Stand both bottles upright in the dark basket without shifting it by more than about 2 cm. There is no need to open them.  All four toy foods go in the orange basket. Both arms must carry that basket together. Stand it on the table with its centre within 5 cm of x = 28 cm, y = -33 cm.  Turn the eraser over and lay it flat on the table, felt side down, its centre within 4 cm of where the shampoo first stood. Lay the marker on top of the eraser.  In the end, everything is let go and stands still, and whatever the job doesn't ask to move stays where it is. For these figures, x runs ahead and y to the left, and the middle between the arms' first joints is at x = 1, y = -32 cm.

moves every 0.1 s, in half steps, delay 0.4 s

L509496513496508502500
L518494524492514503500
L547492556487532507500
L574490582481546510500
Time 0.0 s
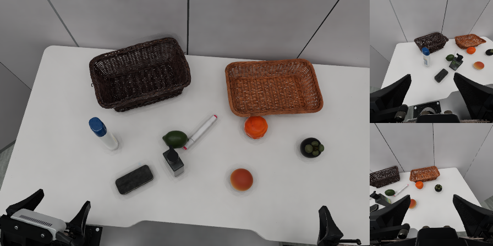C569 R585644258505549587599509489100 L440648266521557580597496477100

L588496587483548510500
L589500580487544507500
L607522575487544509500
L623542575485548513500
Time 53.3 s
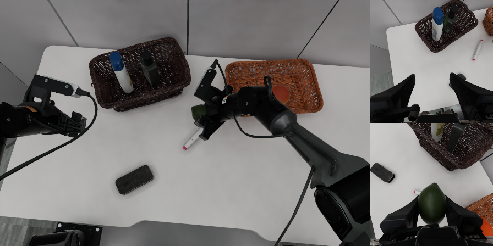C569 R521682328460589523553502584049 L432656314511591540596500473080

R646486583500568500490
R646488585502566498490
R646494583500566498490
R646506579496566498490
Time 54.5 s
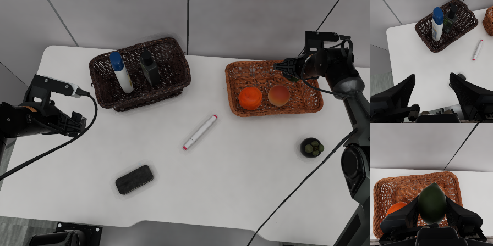C569 R590687363505591541599501486049 L432656314511591540596500473080

R495526512
R495518509502498500521
R493516507502496500521
R493514507502496500517
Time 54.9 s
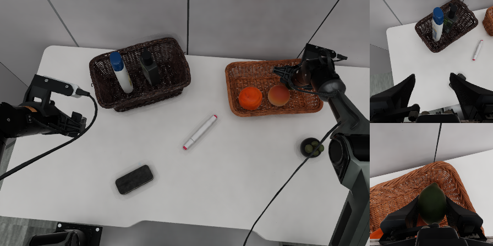C569 R593701364513591539595500468049 L432656314511591540596500473080

R493514507
R494514505
R494514505
R494512503
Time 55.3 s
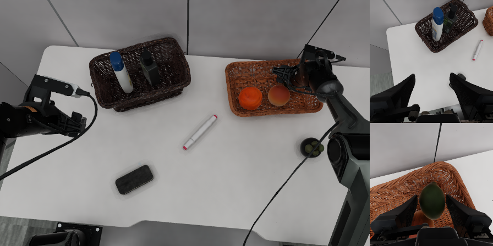C569 R593702365514591539595500468068 L432656314511591540596500473080

R496508500
R496504500
hold
hold
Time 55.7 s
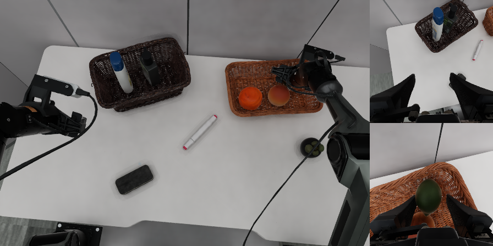C569 R593703365513591540595500468068 L432656314511591540596500473080

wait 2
R500484496
R497468490
R494426480498500500500
R492382475
R501372446494494503506
R509380419488490503506
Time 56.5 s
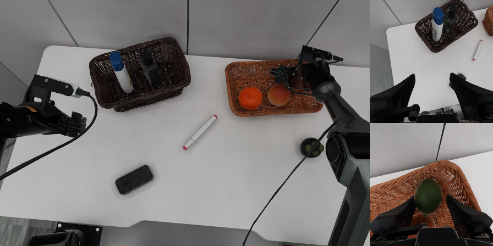C569 R592703365513591540595500470068 L432656314511591540596500473080

R518428386484486503507
R526472365482484504505
R531508355480484504507
R532522359482484504505
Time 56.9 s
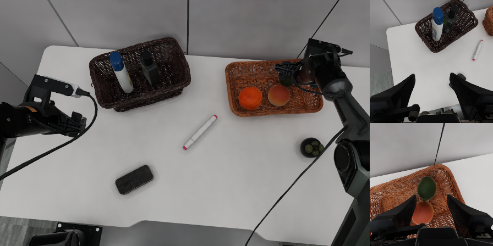C569 R591686358512592538596499474074 L432656314511591540596500473080

R530524365486484503508
R530524367488482503506
R527520379488484503506
R524518391490486503500
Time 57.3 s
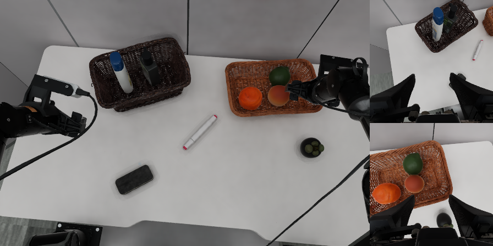C569 R595685334507596526599498484082 L432656314511591540596500473080

R519510422494490503500
R514504449498494502500
R508496477
R505492493
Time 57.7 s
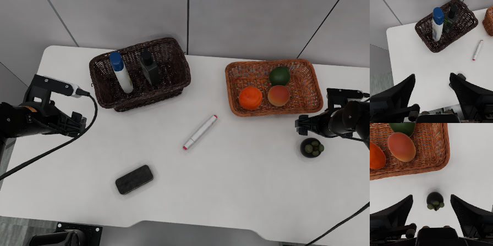C569 R599690312503598517600498494090 L432656314511591540596500473080

R504490500
R502490502
R502492500
R502492500
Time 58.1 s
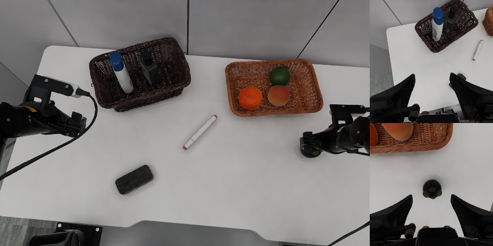C569 R600692305501599515600499498090 L432656314511591540596500473080

R502494500
R502496500
hold
hold
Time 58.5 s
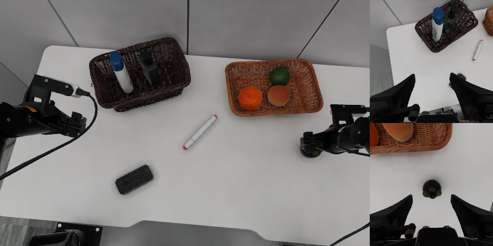C569 R600691305501599516600499498090 L432656314511591540596500473080

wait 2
R500514502
R500528504
R501558508
R501586510
R501592508
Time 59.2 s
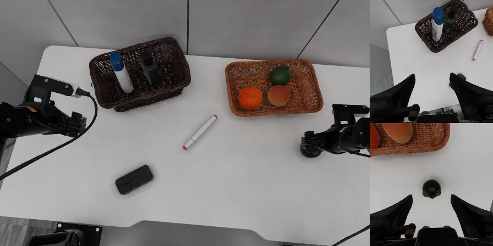C569 R601691305501599517600500497090 L432656314511591540596500473080

R501586506
R500562504
R500544504
R500526502498500500460
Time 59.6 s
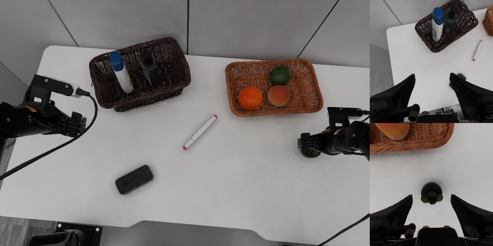C569 R601701307501598518600500497090 L432656314511591540596500473080

R500518498496500500460
R500512498496500500460
R500510498498500500460
R500510498498500500460
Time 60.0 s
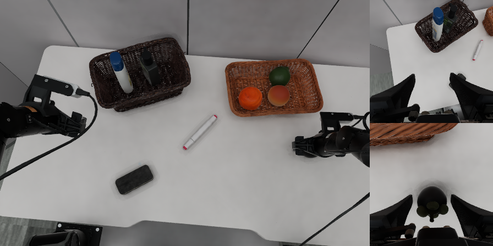C569 R601708308501598518600499497076 L432656314511591540596500473080

R500510498496500500460
R500510498498500500460
R498494498
R498478498
